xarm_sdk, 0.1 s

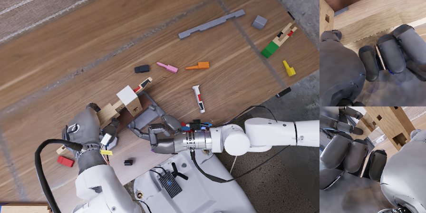R 509 -12 131, 99 17 4, 17 -98 -3, 62, tips -28 -128 240, -27 -197 240, -4 -138 138, 19 -142 130, 32 -145 124. L 547 82 191, 11 -22 -97, 90 43 0, 37, tips -50 144 230, -48 189 231, -18 138 131, 4 142 127, 22 145 123. Camera 386 2 768, 18 -11 -98, -54 -84 0
right.set_servo_cartesian([509.1, -12.0, 131.1, -44.0, -87.2, -126.3])
right.set_gripper_position(552)
right.move_thumb(-28.0, -128.0, 240.1)
right.move_index(-26.9, -197.2, 239.8)
right.move_middle(-4.0, -138.1, 138.4)
right.move_ring(18.6, -141.9, 130.0)
right.move_little(32.5, -145.1, 123.9)
left.set_servo_cartesian([546.7, 81.5, 191.4, 179.8, 14.3, 115.3])
left.set_gripper_position(335)
left.move_thumb(-50.2, 144.1, 229.7)
left.move_index(-48.4, 189.3, 230.7)
left.move_middle(-18.4, 138.3, 130.6)
left.move_ring(4.3, 141.9, 127.0)
left.move_little(22.4, 144.6, 123.2)

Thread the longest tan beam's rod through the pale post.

right.set_servo_cartesian([509.2, -11.8, 131.2, -43.0, -87.1, -127.2])
right.set_gripper_position(572)
right.move_thumb(-27.9, -128.3, 240.1)
right.move_index(-26.6, -196.7, 239.7)
left.set_servo_cartesian([547.3, 76.8, 191.5, 179.9, 14.3, 115.2])
left.set_gripper_position(0)
left.move_thumb(-50.0, 144.2, 229.7)
left.move_index(-48.4, 189.4, 230.7)
left.move_little(22.3, 144.7, 123.1)
